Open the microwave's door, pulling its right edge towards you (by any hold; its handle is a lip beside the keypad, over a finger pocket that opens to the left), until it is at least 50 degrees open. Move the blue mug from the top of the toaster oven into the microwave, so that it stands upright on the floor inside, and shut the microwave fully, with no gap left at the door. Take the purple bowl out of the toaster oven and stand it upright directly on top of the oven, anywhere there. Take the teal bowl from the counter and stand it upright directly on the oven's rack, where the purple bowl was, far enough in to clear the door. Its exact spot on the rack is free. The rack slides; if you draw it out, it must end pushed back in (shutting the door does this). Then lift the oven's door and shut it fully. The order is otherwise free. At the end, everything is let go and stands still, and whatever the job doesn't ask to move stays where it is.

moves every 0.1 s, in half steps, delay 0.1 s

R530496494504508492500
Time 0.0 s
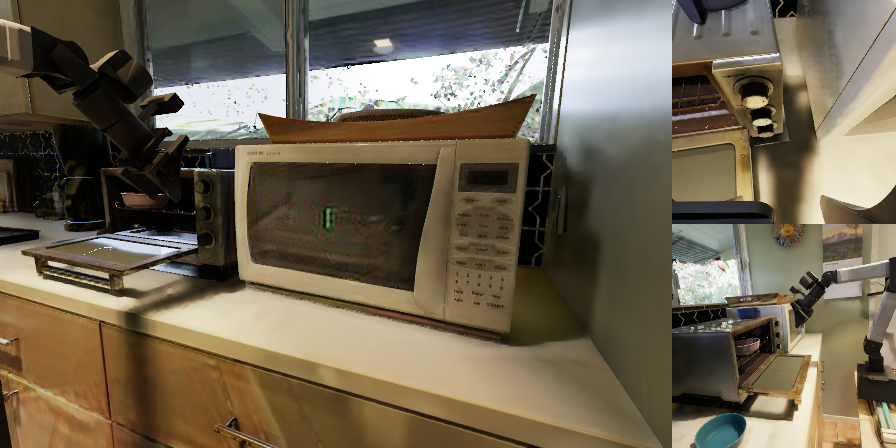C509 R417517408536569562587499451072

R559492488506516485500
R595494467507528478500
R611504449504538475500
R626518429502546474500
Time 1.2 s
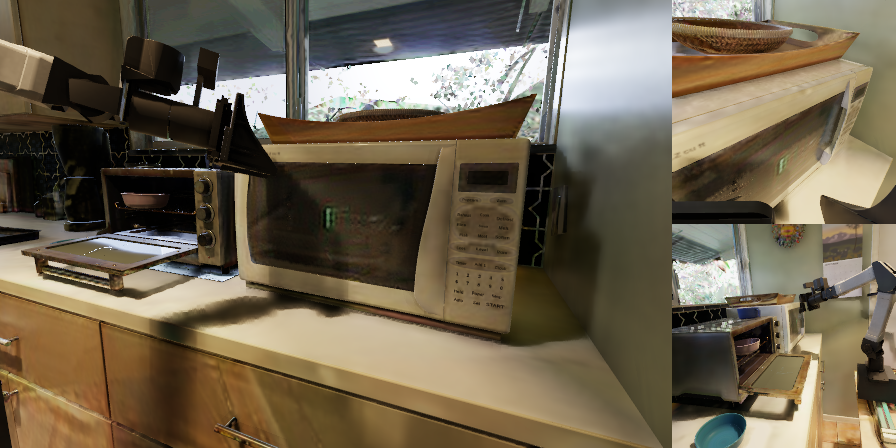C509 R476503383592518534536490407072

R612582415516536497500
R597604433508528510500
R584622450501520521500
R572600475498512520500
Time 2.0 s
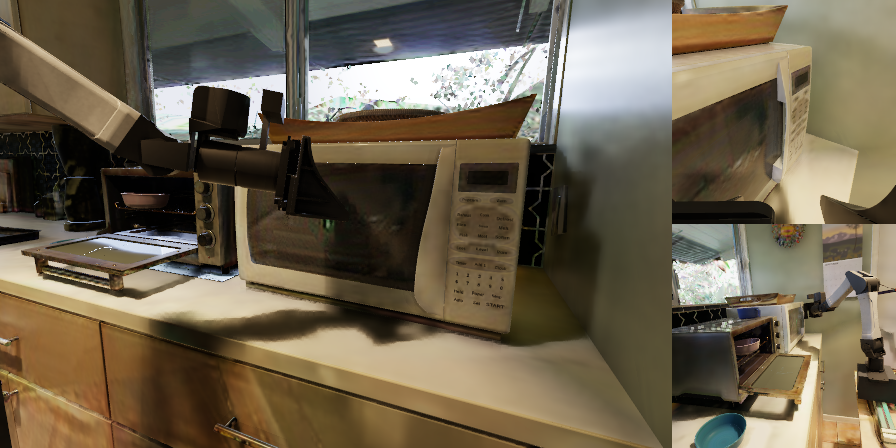C509 R503517368598515513514495401072

R509528497500502506500
R509528497500502506500
R509528497500502506500
R505528496500502506500
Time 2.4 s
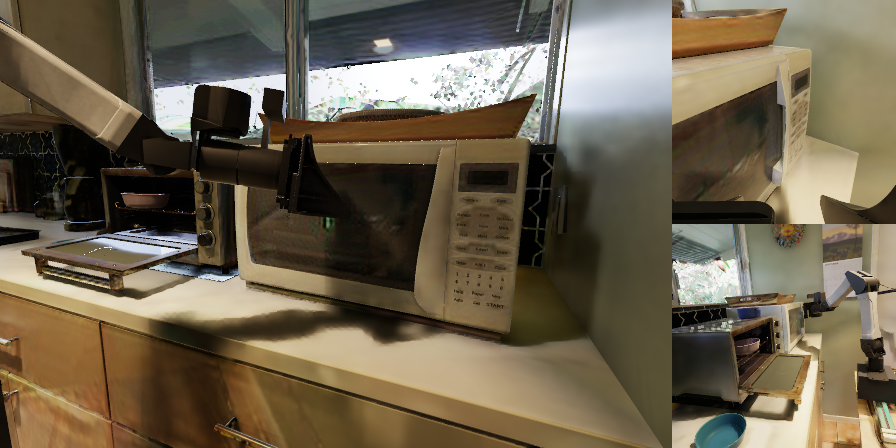C509 R504517368598515513514496401072

R503518497
R501508497
R499504498
hold
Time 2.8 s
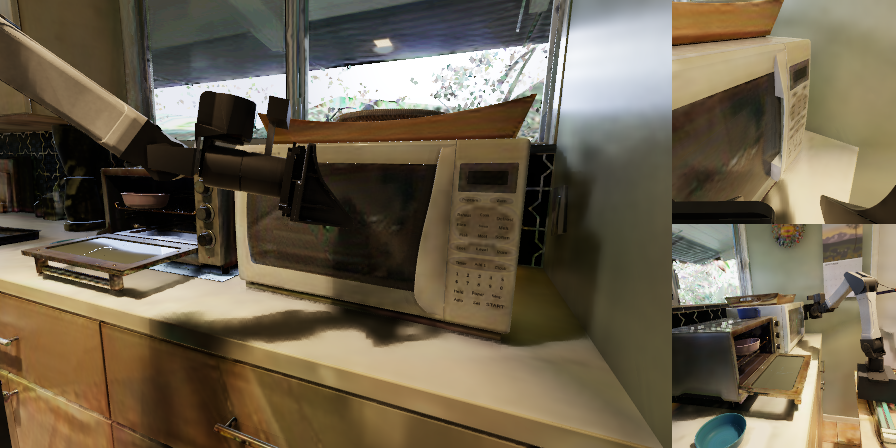C509 R504520368598516513513496401072

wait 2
R520508502501500502460
R542514505499498503460
R567518504499498504465
R578522505499498504487
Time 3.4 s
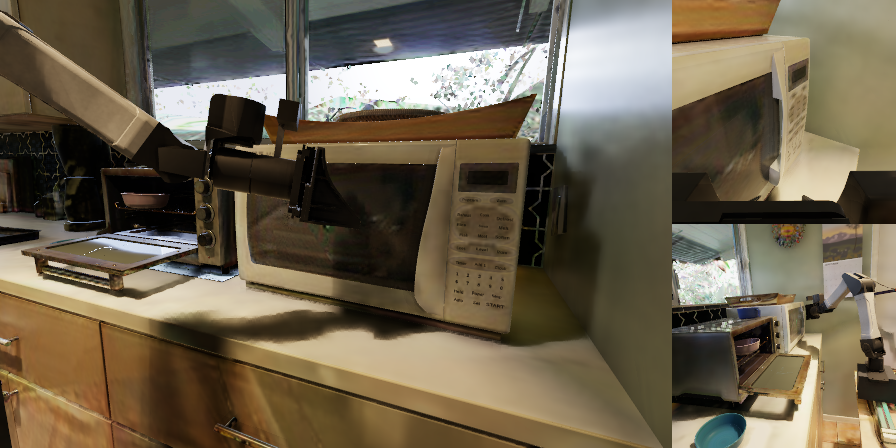C509 R509521368598517512512496401027

R580518506499498503506
R577516509
R565512511
R555508513
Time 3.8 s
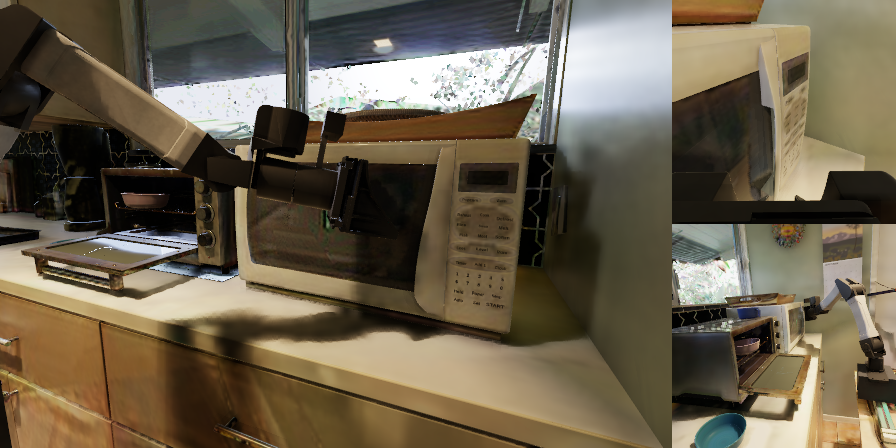C509 R523525368598518510511496401024

R546508512
R543506513
R540510512
R537510510
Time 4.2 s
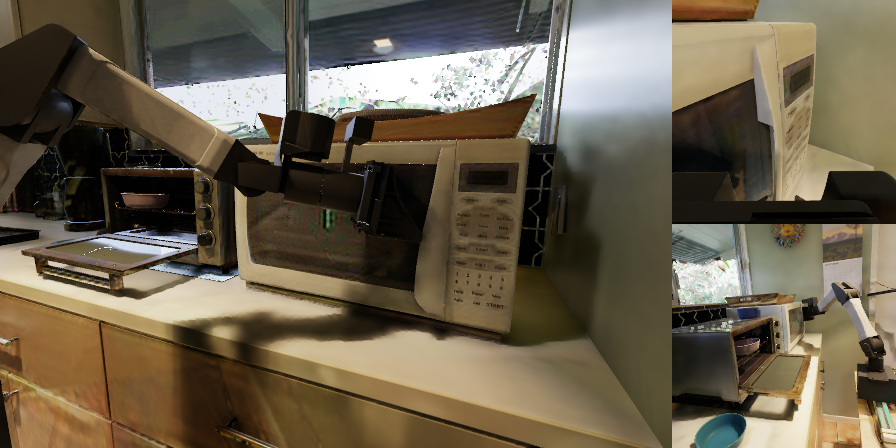C509 R531526369598518510511497401024

R535508509498498501500
R532504508499498498500
R521502505
R510504503
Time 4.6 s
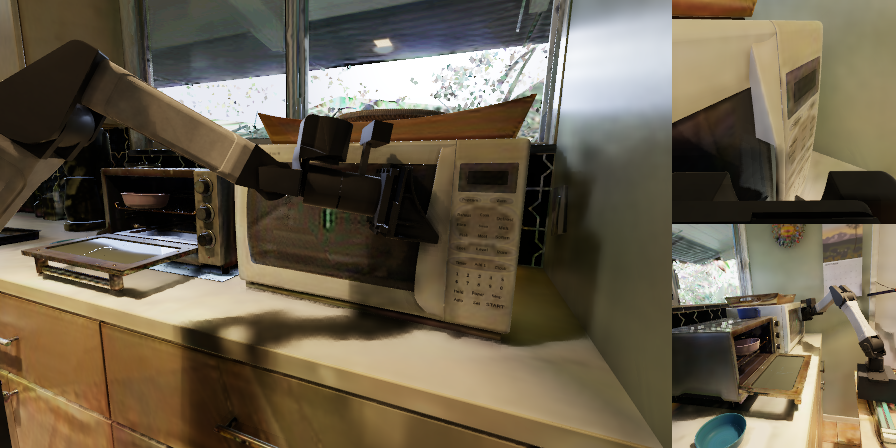C509 R537526370598517510511497401024

R503504503498498501476
R501504504498498501476
R501504502498498501490
R503504501496498501493
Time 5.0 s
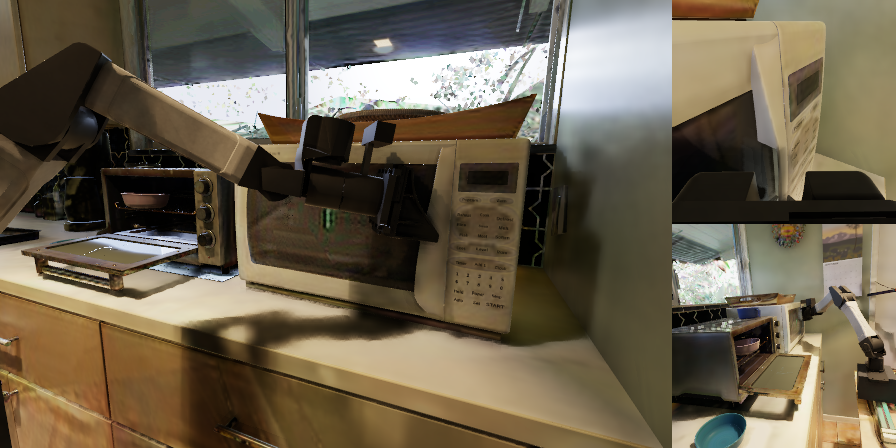C509 R538526371598517511512497401007

R503504501496498501493
R502504499498500501493
R502504499
R502504499
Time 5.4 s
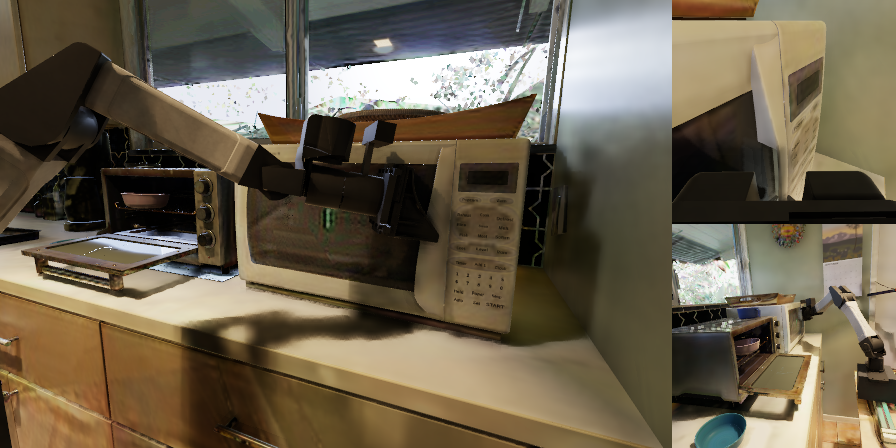C509 R538526371598517511512497401007

R502504499
R502504499
R502504499
R502504499
R502504499
R502504499
R502504499
R502504499
R502504499
R502504499
R502504499
R495504485498504501493
R487502469498512501493
R479504457499516503493
R470504445499520504493
R461504431498524505493
R452504417494528508493
R441504402495534510493
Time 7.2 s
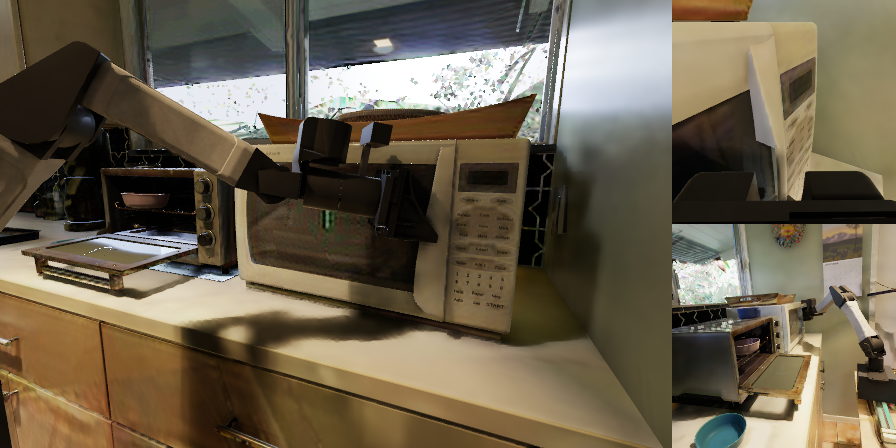C509 R537526369598516508509499400007

R434504396498538511493
R420504384500544513493
R407506378500548513494
R385506368501552515514
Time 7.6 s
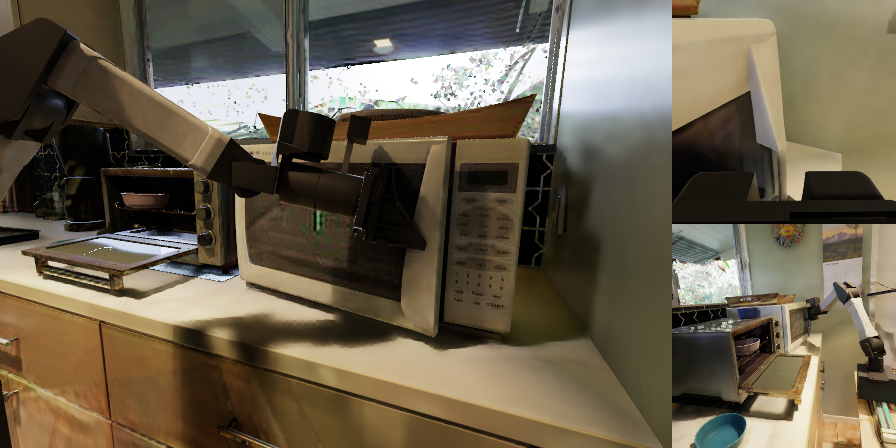C509 R528527356598520493493498400006

R371508367501556515512
R357510374503556514511
R354496390504556507500
R345486399506558504500
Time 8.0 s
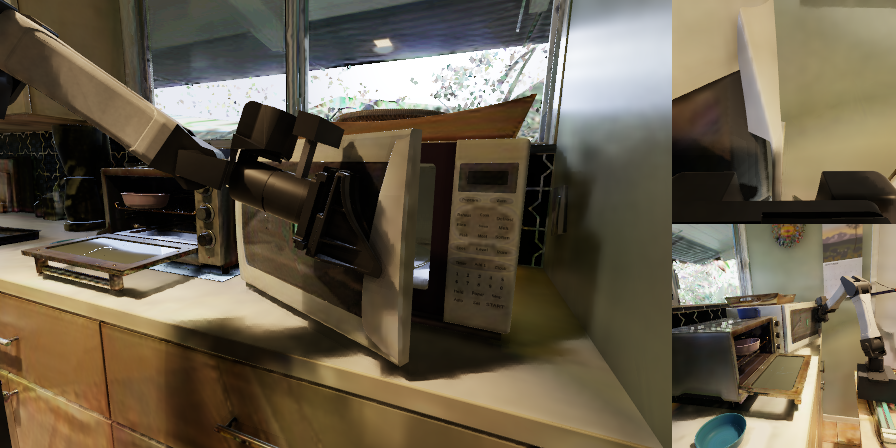C509 R510531338590530469470494405018

R343480406507558502500
R336482417506558500500
R335482426506558498500
R332482435504560492500
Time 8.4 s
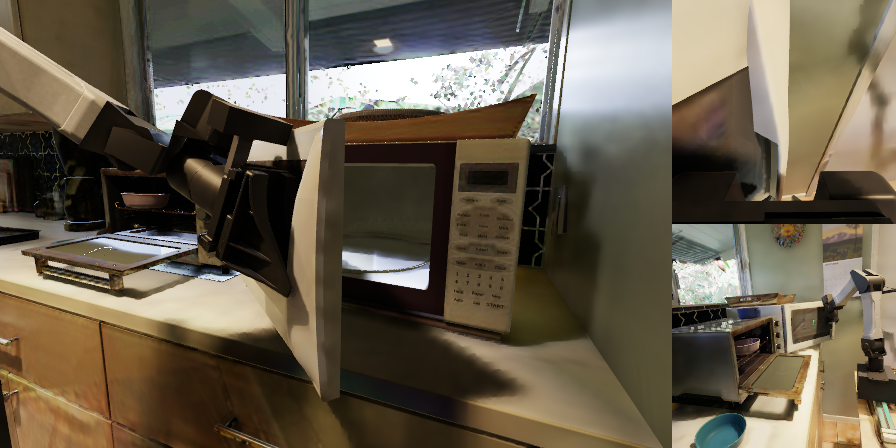C509 R489531327579537450450491414018

R330480442501562489500
R338476452497558486500
R348472459494552483500
R384468470492542482500
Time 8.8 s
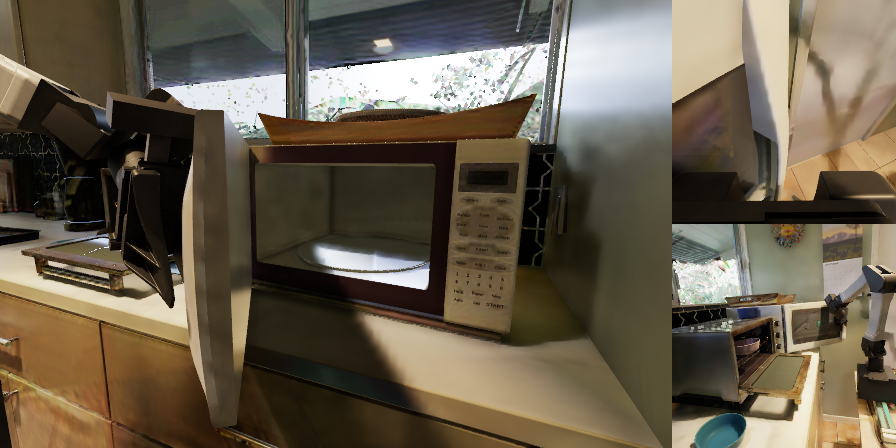C509 R461532320560542433428492431018

R412464478491532480500
R434464480491526480500
R443462482489522481500
R448470484492522482500
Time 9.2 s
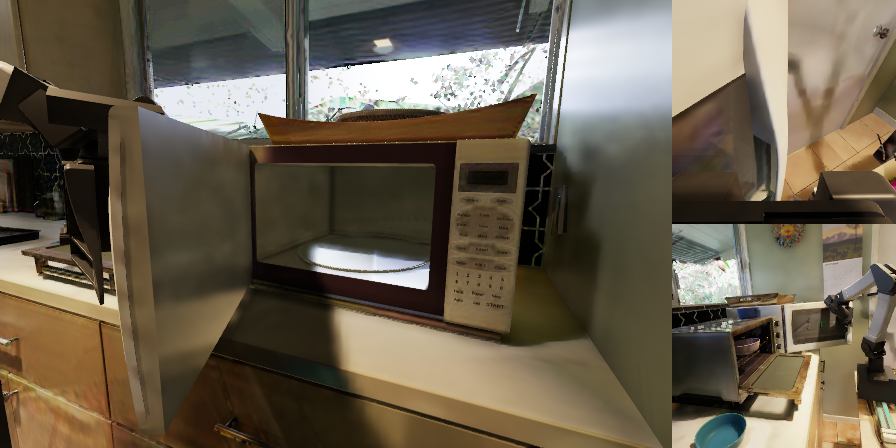C509 R448530319552541425420492440018

R453476487492520484500
R457476487492518484500
R462478488489516487500
R464480489489514487500
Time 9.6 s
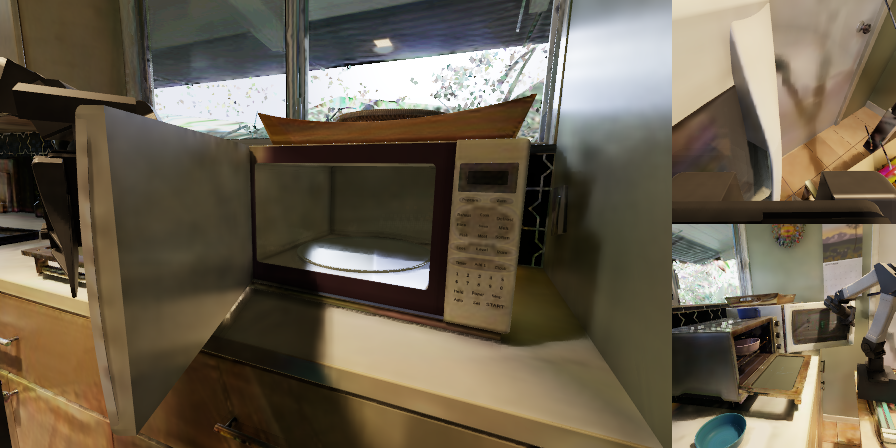C509 R443529320548541423416496445019

R468480488488514489500
R478482491488510489500
R487482492488508489500
R490484491489506491500
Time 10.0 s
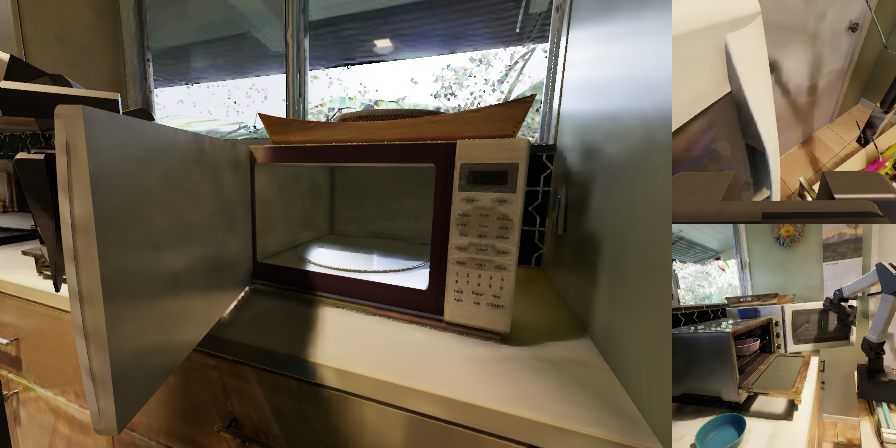C509 R439528320545540420414498450019

R492486490489504493500
R492488490490502495500
R490488491490502497500
R490488491490502497500
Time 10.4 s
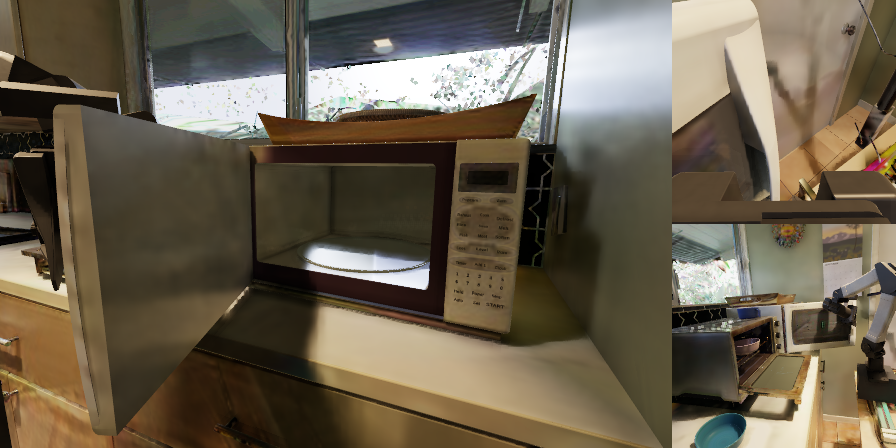C509 R439528320545538419413498451019

R493492492492502496500
R494494494
R494496496
R495500498
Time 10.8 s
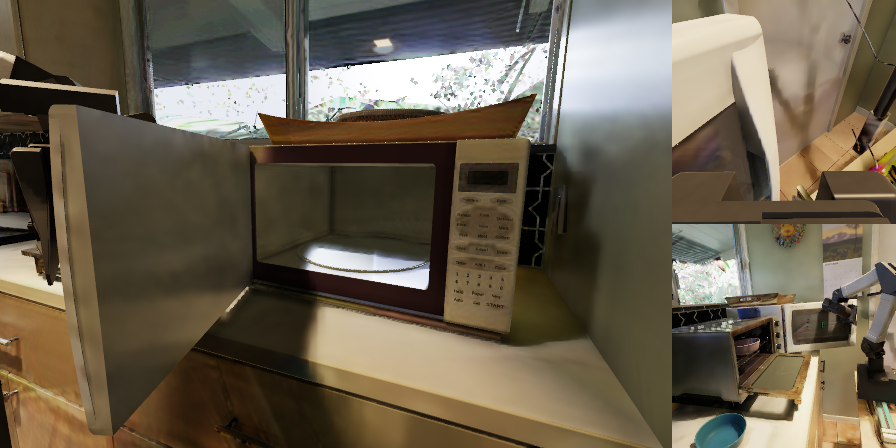C509 R439526319545534417413497452019

R496504499
R496504499
R496504499
R496504499
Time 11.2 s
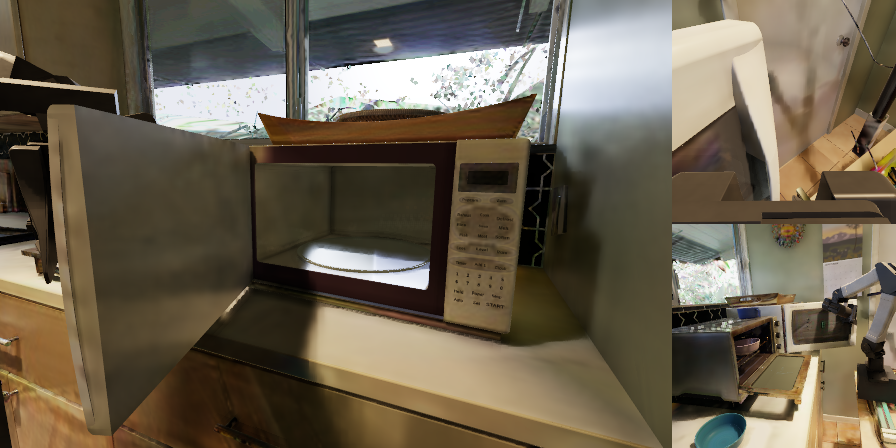C509 R439526319545533417412497452019

R496506501
R499506503
R499506504
R499506504
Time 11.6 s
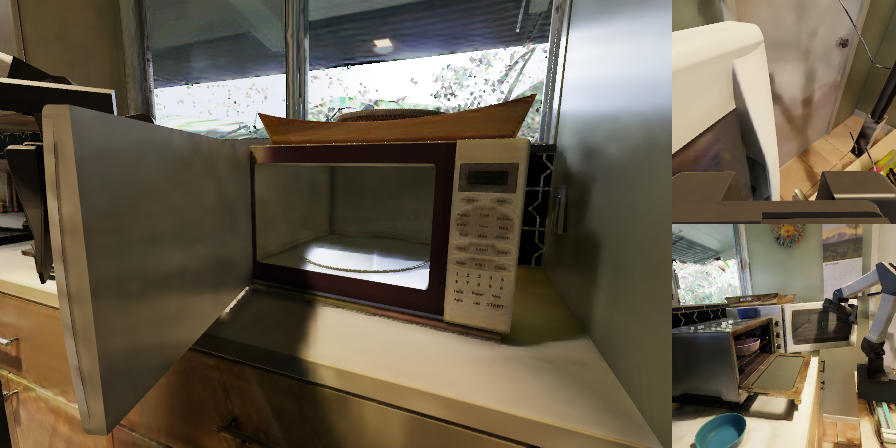C509 R438526318544532417412497452019

R488502508503502503505
R477500512503504503505
R484494522505504496500
R491488530506502494500
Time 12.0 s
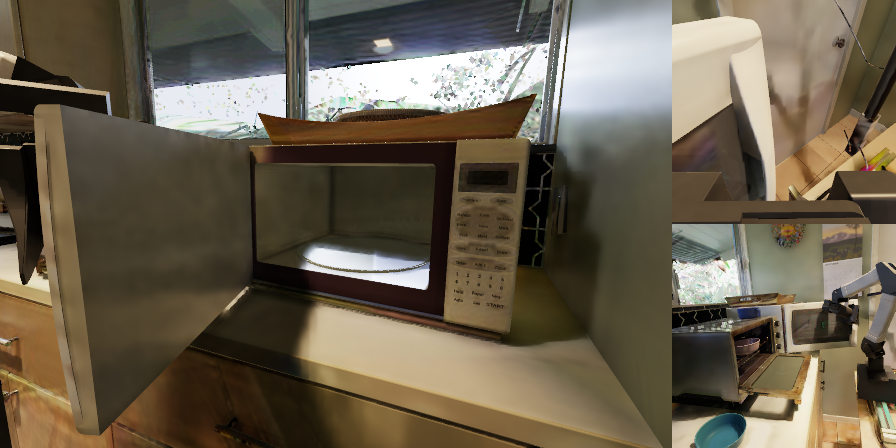C509 R435526319543533416412496453028

R490486533
R490486533
R494488544508494504500
R517490568516490499500
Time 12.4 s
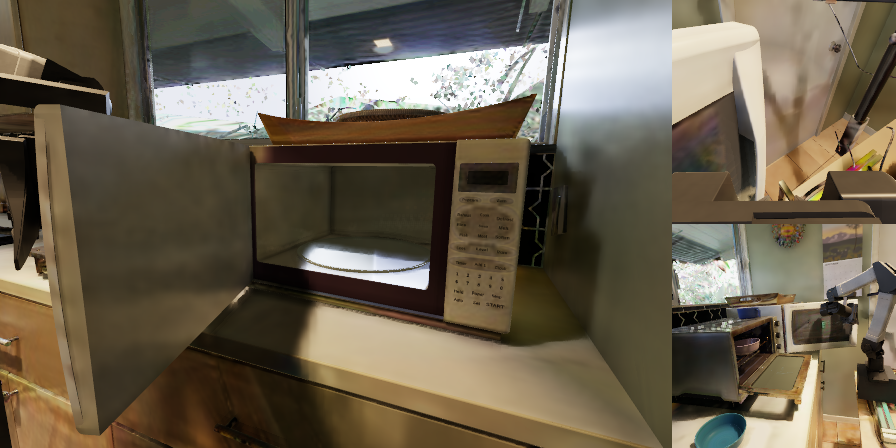C509 R430524322543532416413489452023

R519482599523470507500
R516478619525456517500
R513466642527440522505
R509454655528432526505
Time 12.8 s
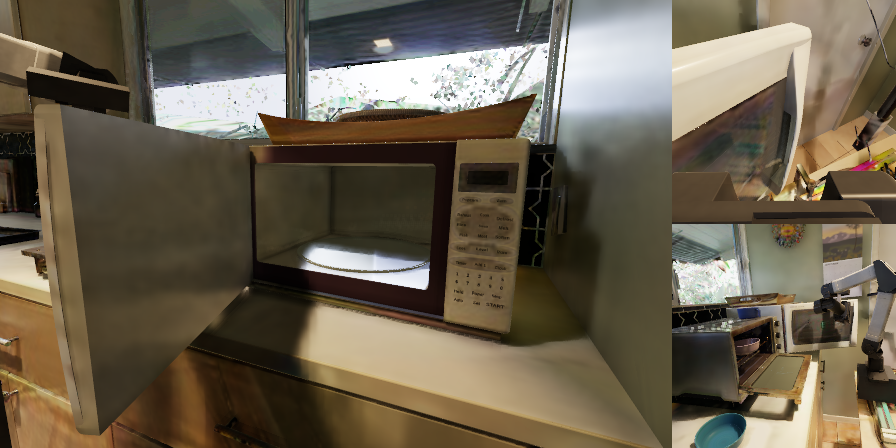C509 R431521334553539424421489440023

R506444663528424526507
R504438664526420527500
R499434663521416524505
R499432663519412523500
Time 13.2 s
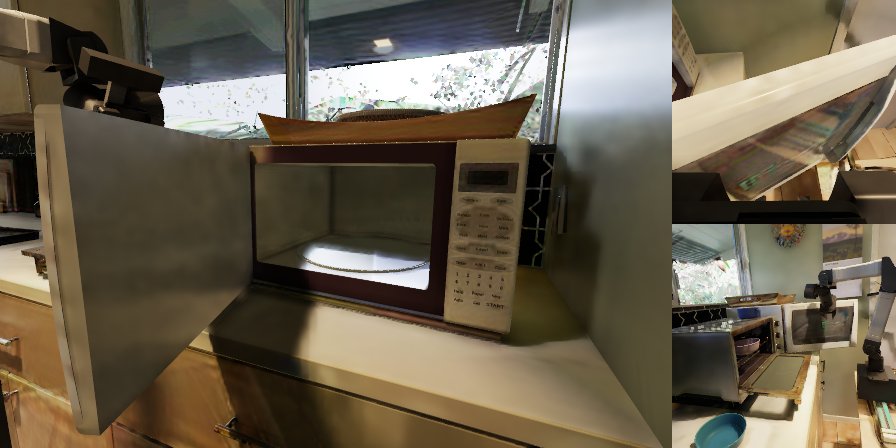C509 R434512362573555460454496411030

R497434664515410520506
R497438664510408518505
R495440663508406512505
R495436663508404506500
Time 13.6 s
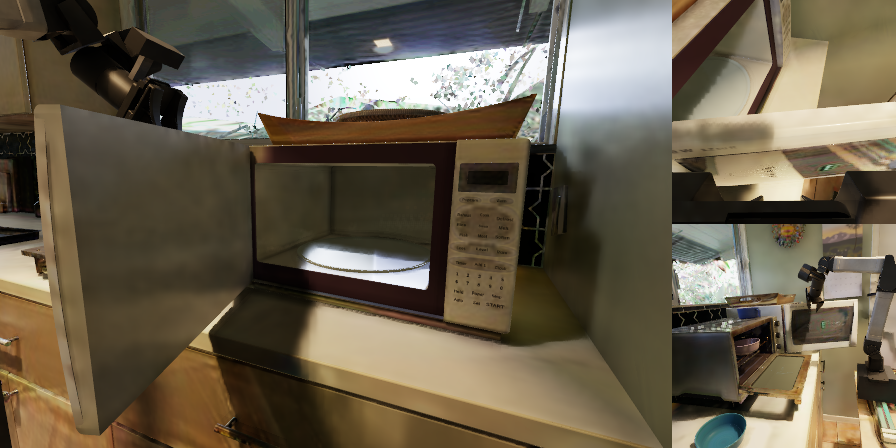C509 R435502383579562495489505401035

R493432659510404499505
R491430658511404494500
R488430654511406488505
R487430653511406483500
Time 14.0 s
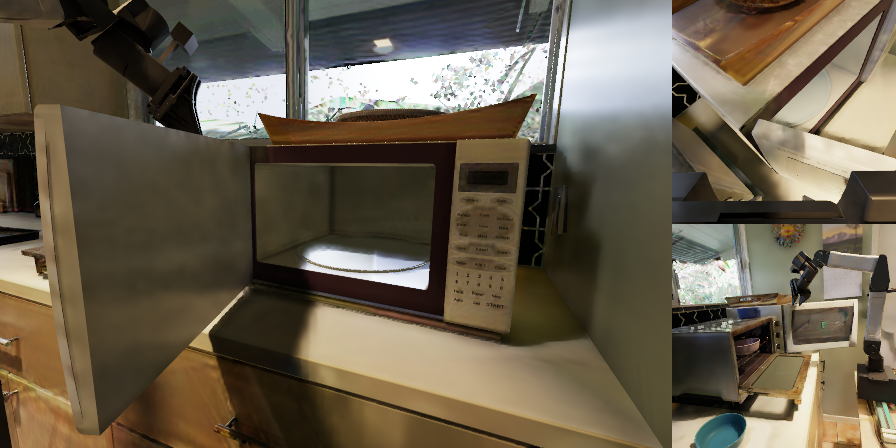C509 R436490409571559537538512408038

R488432650513408476505
R490430647514410472500
R496438643514416468505
R504444640515422463500
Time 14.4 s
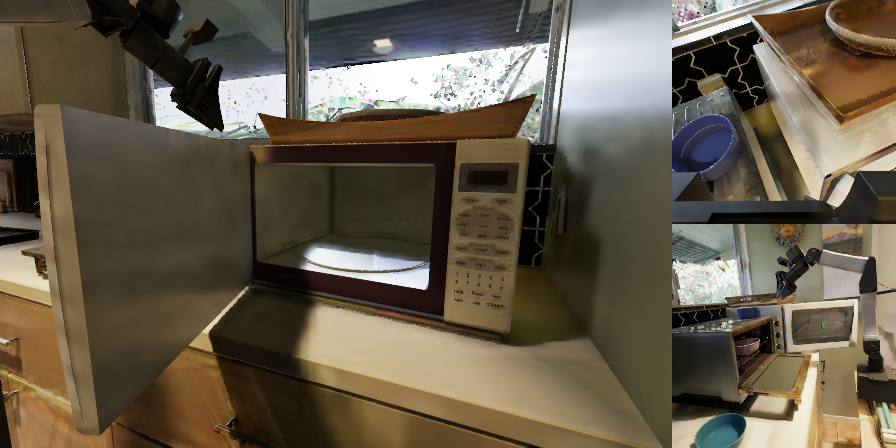C509 R437480431555548568573512433042

R515476622510444473505
R523502604504462482500
R525522578499478492500
R522528562499488496500
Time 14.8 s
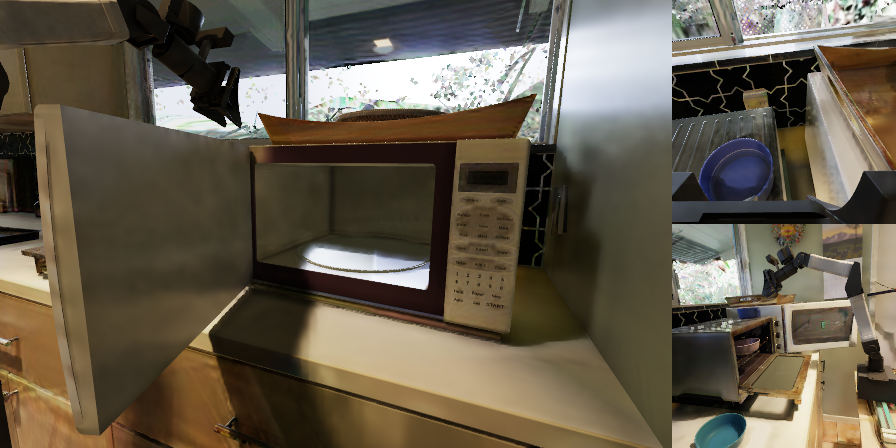C509 R440478448540540582589505454046

R514512542501492497500
R507496527505494496500
R505484520507494496500
R504484518507496496500
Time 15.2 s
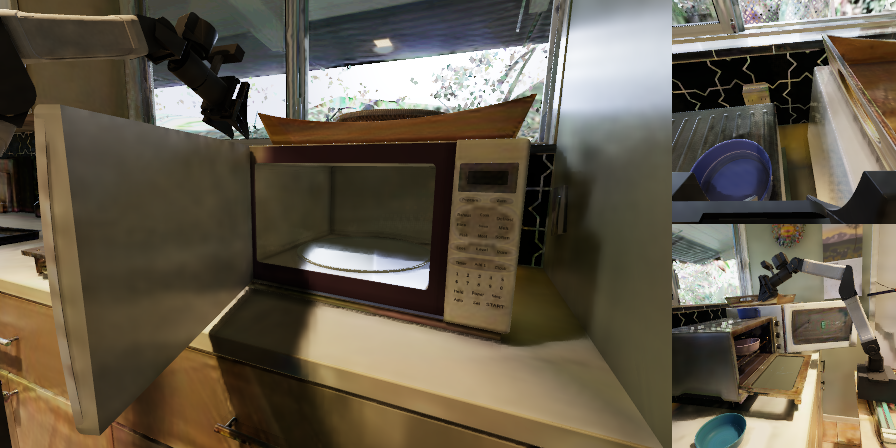C509 R442483452538543582590504456046

R504484518507496496500
R504484518508496497500
R503488514506496498500
R501498510
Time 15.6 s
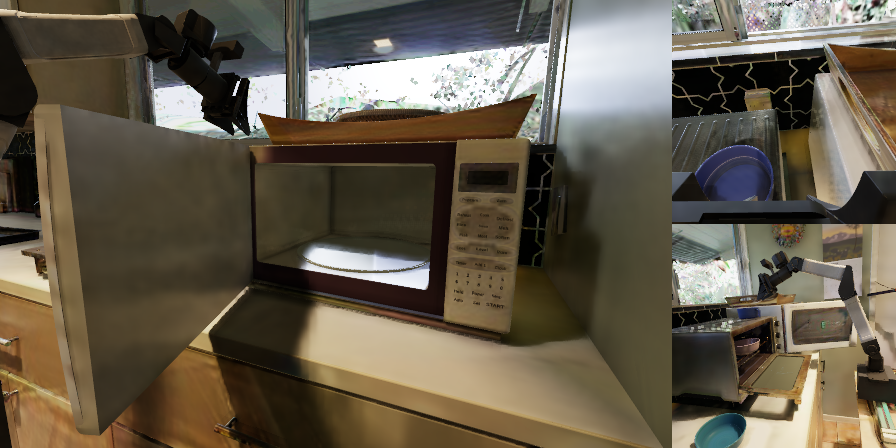C509 R442480453538540584590504457046

R503506508
R502504506
hold
hold
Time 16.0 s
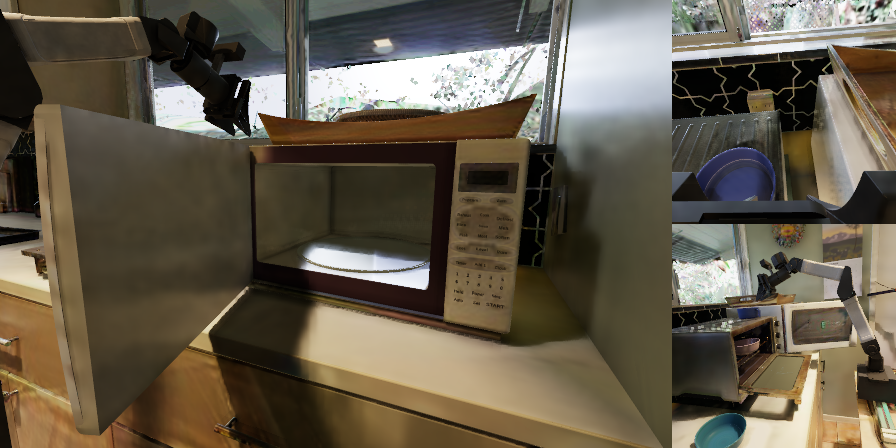C509 R442481455537540584591504459046

R499496498
hold
hold
R505518509495514504500
R509536520491528505500
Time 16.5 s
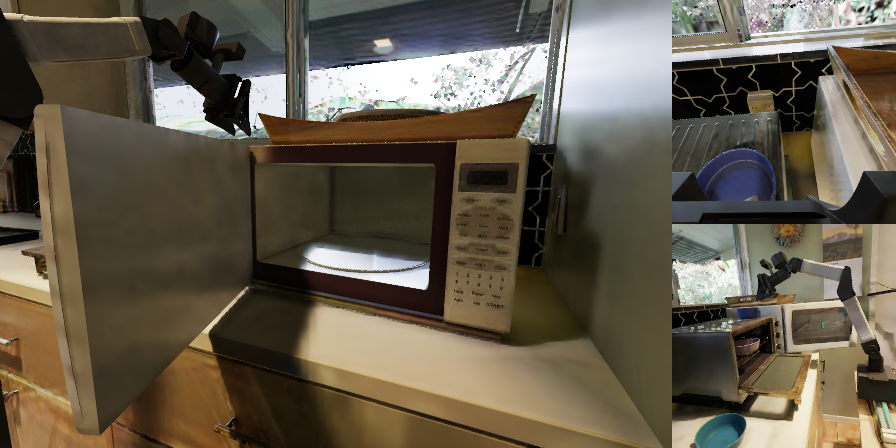C509 R442480455537539584591504458046

R507554540487524506500
R501572552486516509500
R510568547488510508500
R517560537490508508500
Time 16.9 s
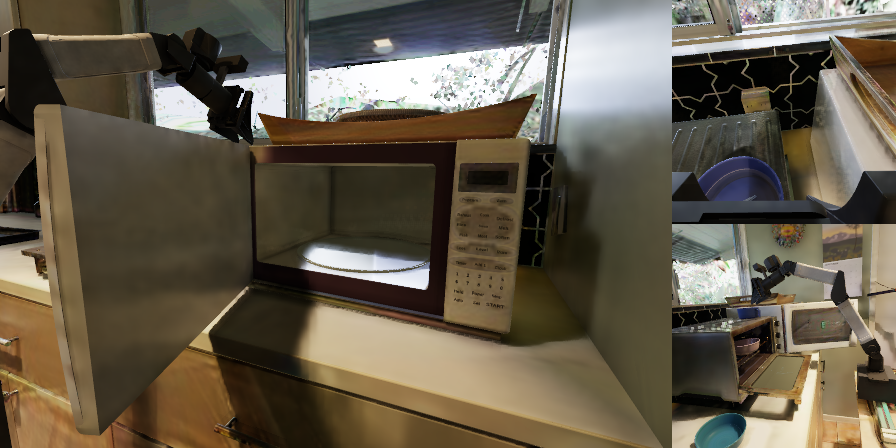C509 R442485461541542581588503453046

R519536525495508504500
R517522519499508503500
R510512509499506503500
R505510502497506503500
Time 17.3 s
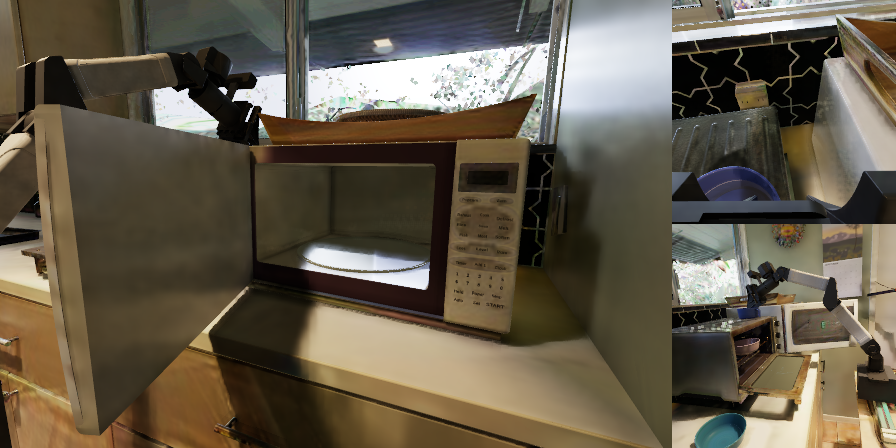C509 R445493468541545579588504452046

R504512499497506503460
R504512499497506503460
R501516497497506503467
R503516497496506501488
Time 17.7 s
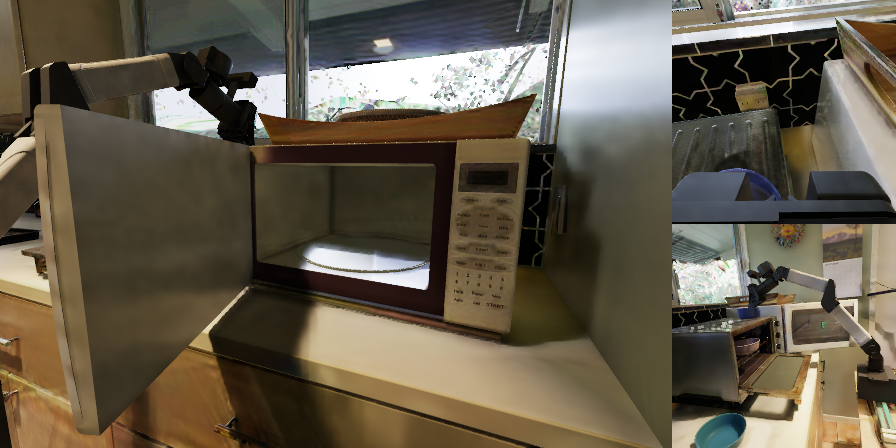C509 R445492468542545579587504452008

R503518497496504501500
R501518496494502502500
R500518494494502502500
R498516494494502502496
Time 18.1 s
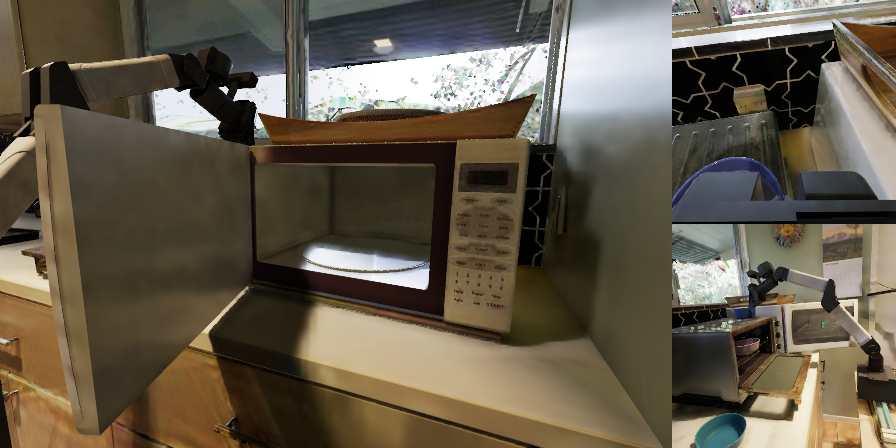C509 R445492468543544579587504450003

R498516494494502502496
R495508485492500503496
R492502475493498504496
R492488471
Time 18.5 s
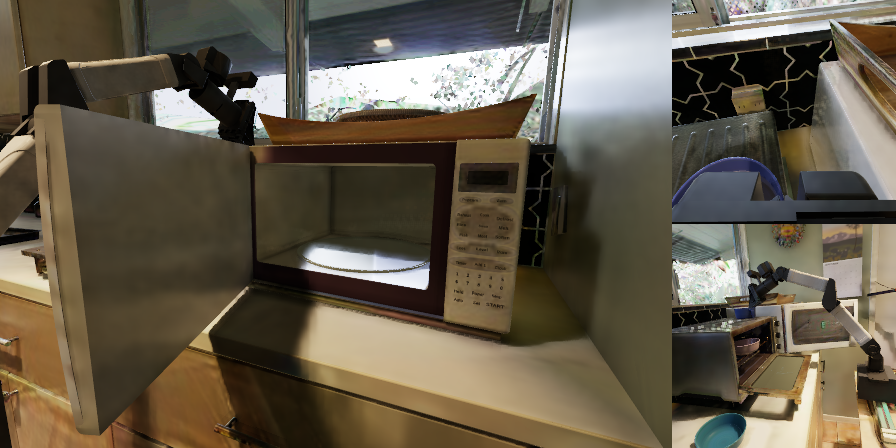C509 R445492468544545578586504449003

R492478471498498501496
R494478483
R496480489
R499480492
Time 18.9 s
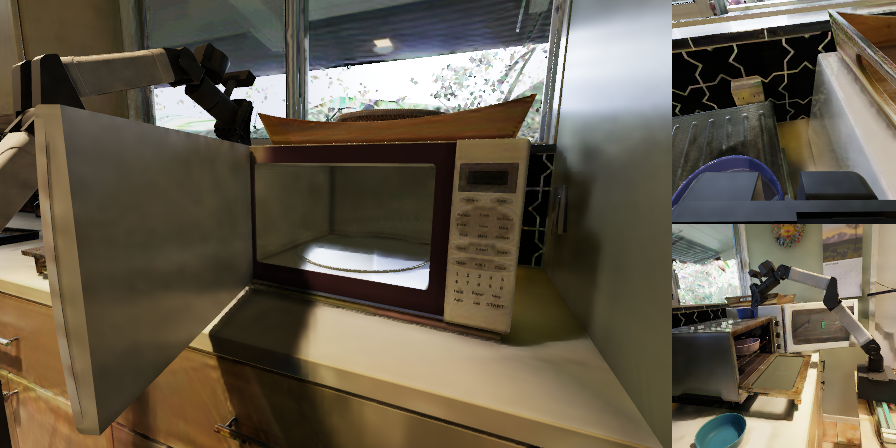C509 R444492465543548576586504449003

R499480492
R499480492
R499480492
R497480492
R500480494
R501480496
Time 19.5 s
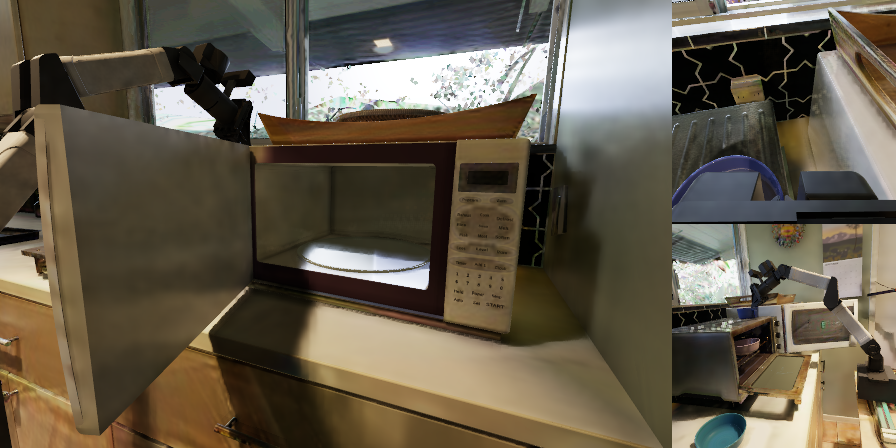C509 R443492464543548576586504449003

R501480496
R501480497
R501482497
R501482497
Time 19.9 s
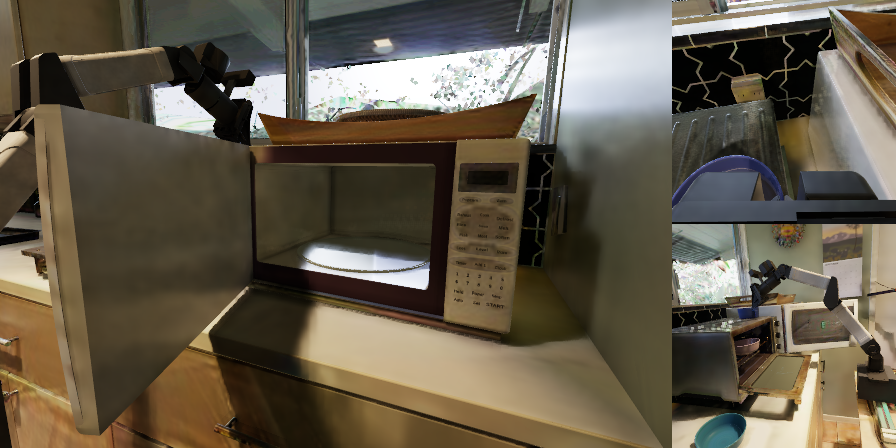C509 R443492464542549576586504450003

R501482497
R501482497
R500484500
R500484500
R498486501
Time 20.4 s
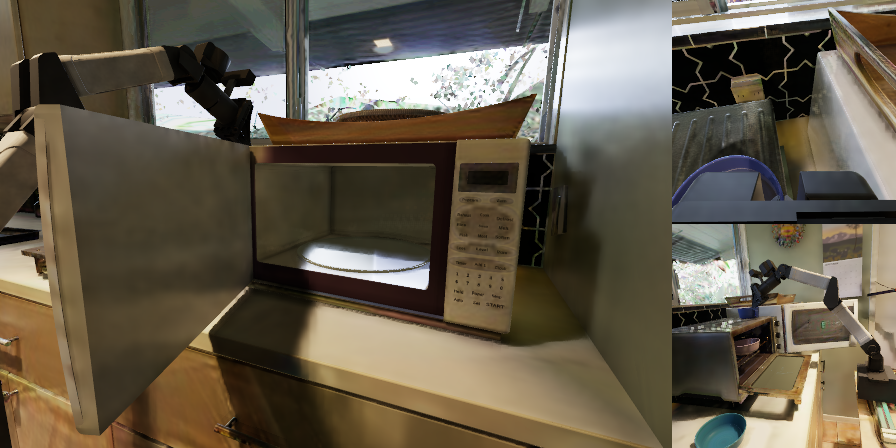C509 R444492464542549576586504450003

R498486501
R498488501
R499492503
R499496503
R499496503
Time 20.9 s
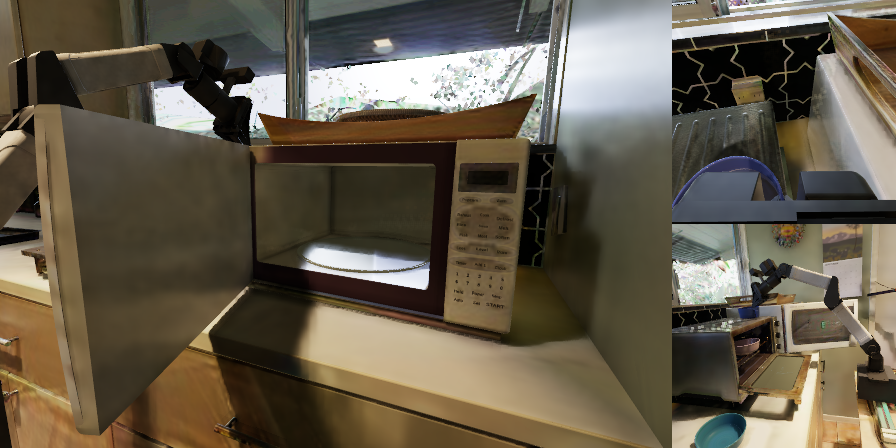C509 R444491463543548577586503450003

R499496503
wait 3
R499496503502500499497
R498494501504500499497
R497498497
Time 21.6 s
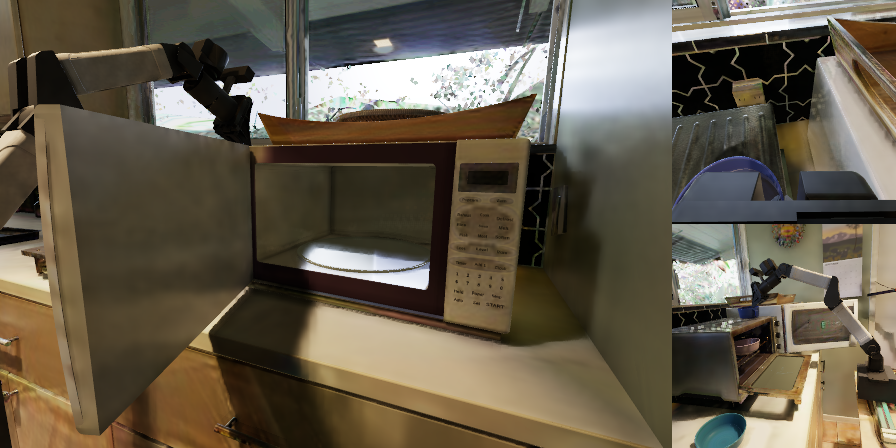C509 R444490464543546577587503450003

R493506492
R489512487
R488516485
R487516481
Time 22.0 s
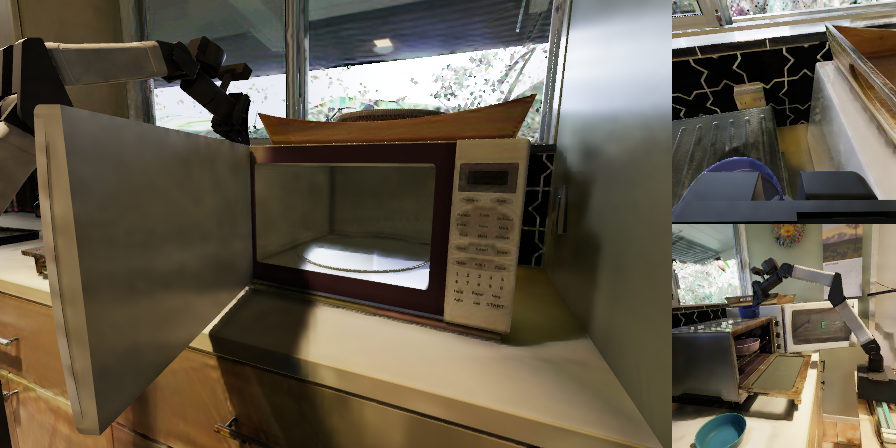C509 R443489462543544578587503450003

R487516479
R486516477
R485516474
R484516472
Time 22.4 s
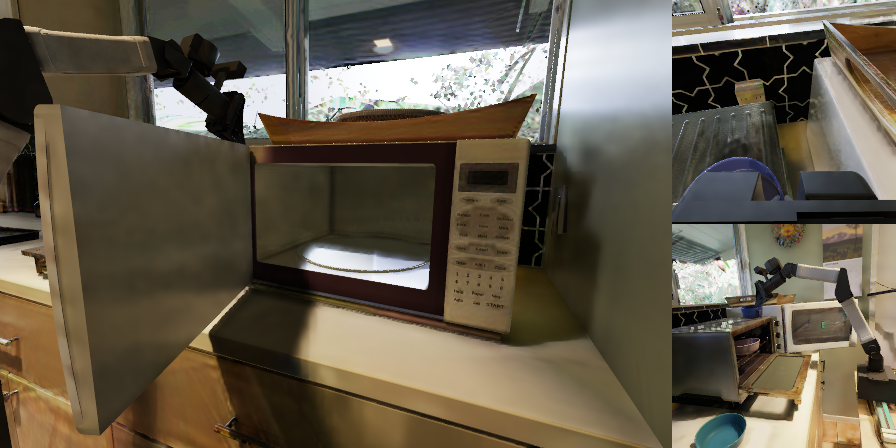C509 R441489459544544578587504450003

R481518470
R483520470495500504497
R483522470493500504497
R490520482493500504497
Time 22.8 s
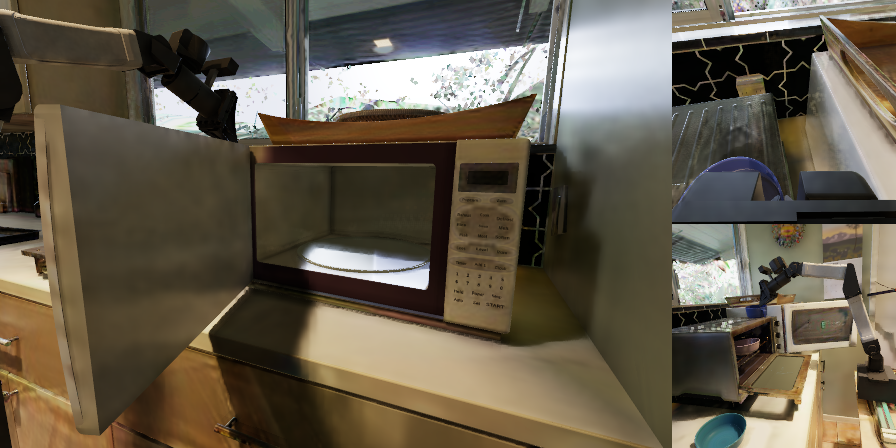C509 R438489453544545578586504450003

R496520493495500504497
R499522498495500504497
R499522498495500504497
R499520498
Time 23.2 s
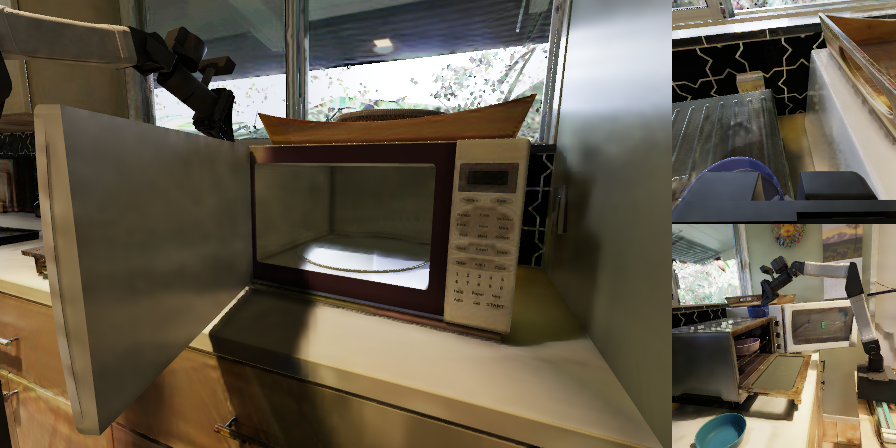C509 R437489452543545578586504450003

R500520500
R500518500
R501518502
R501518502
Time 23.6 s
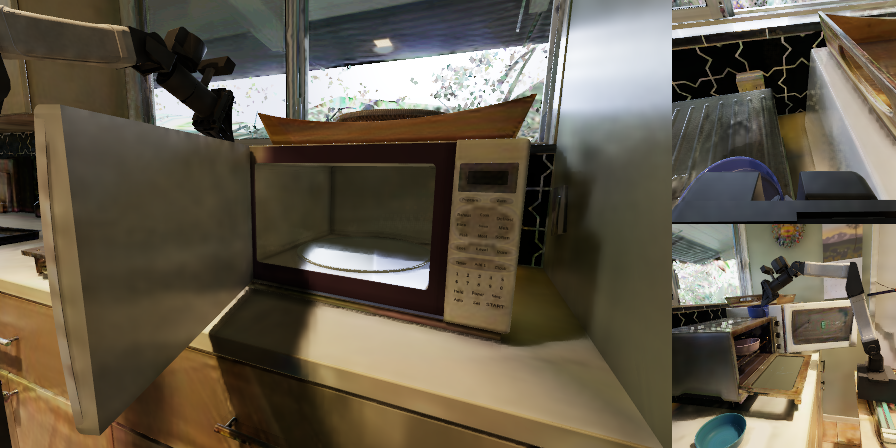C509 R437489451543545578586504450003

R501514502
R499512503
R499510503
R501510502
R501508502
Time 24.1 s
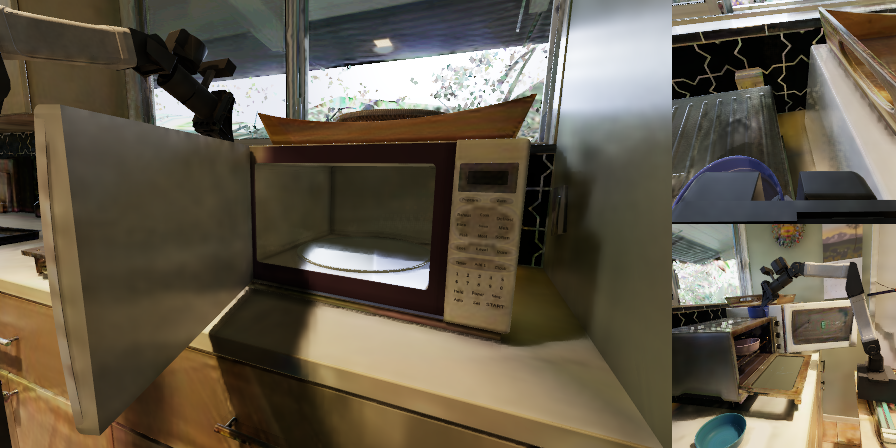C509 R437490451543546577586504450003

R501506502
R499506503
R501506502
R501506502
R501506502
R501506502
R501504502
R501504502
R501504502
R501504502
R501504502498500501533
R501504502498500501533
R501504502498500501526
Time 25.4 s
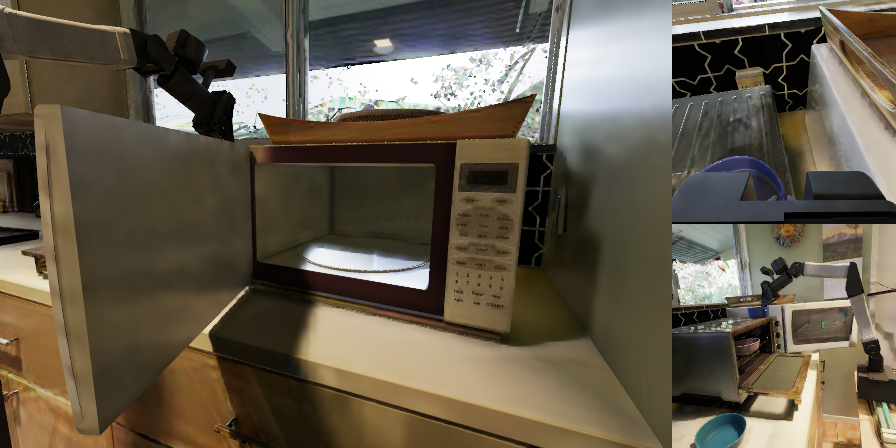C509 R437491451543546578586504450009

R503504501500500500505
R503502503
R503502501
hold
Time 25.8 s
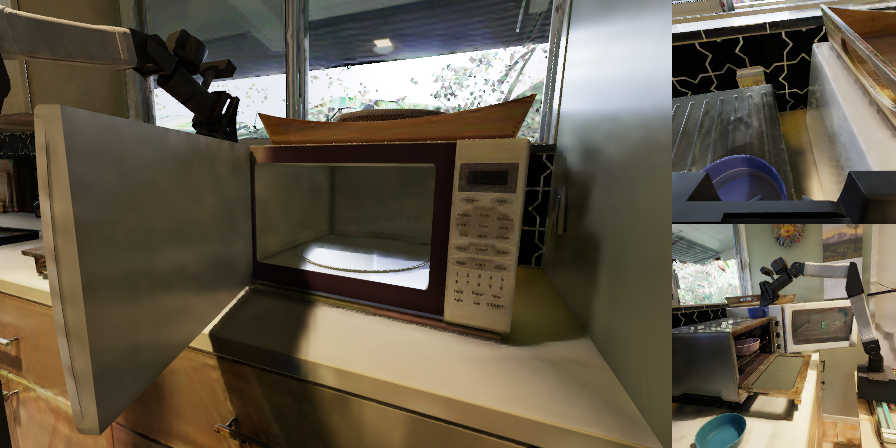C509 R437491451542547578587504450036

hold
R501508502494500502500
R500514500491498503500
R501512504491498503500
R502498506494496502500
R504486507498496501500
